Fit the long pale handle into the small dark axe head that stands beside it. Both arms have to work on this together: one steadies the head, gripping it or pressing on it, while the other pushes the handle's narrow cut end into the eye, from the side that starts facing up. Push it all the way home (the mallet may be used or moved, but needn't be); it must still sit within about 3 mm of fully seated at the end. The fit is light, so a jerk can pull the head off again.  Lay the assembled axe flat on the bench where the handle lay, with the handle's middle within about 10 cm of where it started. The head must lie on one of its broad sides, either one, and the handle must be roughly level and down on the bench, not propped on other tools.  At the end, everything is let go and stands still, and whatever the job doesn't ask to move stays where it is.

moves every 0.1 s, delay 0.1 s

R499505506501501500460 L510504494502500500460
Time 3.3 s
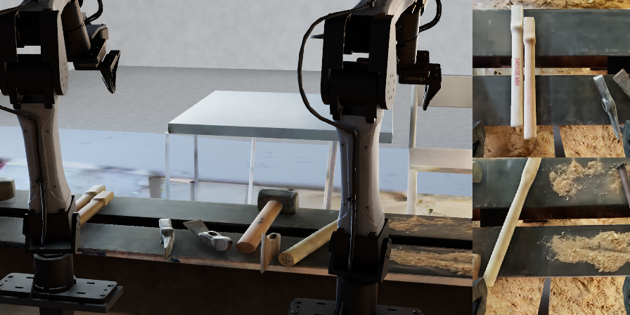C514 R571555576508588546598502480098 L429554610511587547598498480098

R498511512502503499460 L520509489503501499460
R497516518503505499477 L530513482505501499477
R496514524505505498500 L532510481508499498500
R498510527508506496500 L532508483509497498500
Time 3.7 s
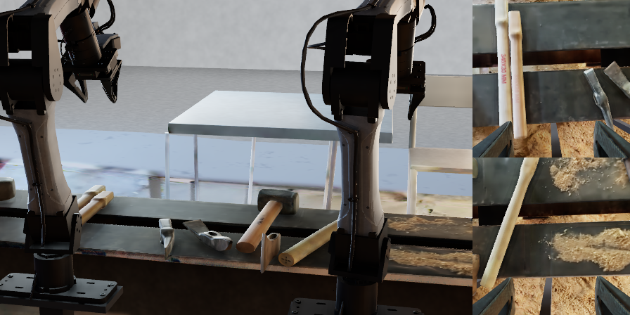C514 R569562579508590543598502478058 L438560604514587547597498474057

R501502521508506496500 L519503493508495498500
R501503522509506497500 L518505495508494498500
R502504523509507497500 L521507494508493497500
R499509526509507497500 L529512487508495498500
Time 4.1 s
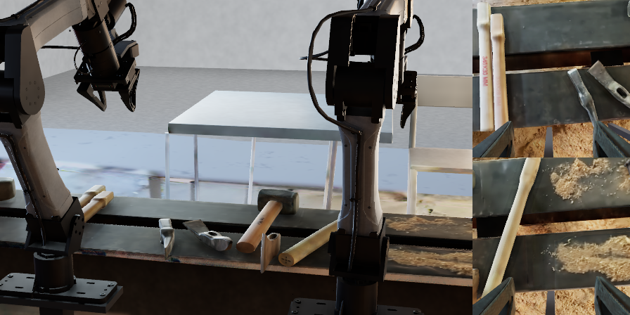C514 R568566584511588545597501475058 L446562600516584551596499473057

R500504521507505497500 L519505493507494497500
R500504523508506497500 L517504495508492497500
R501506525508507497500 L519505494509492497500
R499514528507507497500 L529510487509495497500
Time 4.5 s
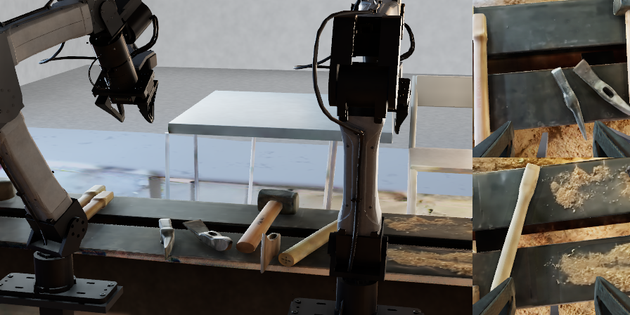C514 R567570588514586548596500471058 L456566595517582555596499471057

R500509523506505498500 L518505493508493497500
R501508525507506497500 L516504496508491496500
R501508526508506497500 L519505495509491496500
R499513529507507497500 L528510489509494497500
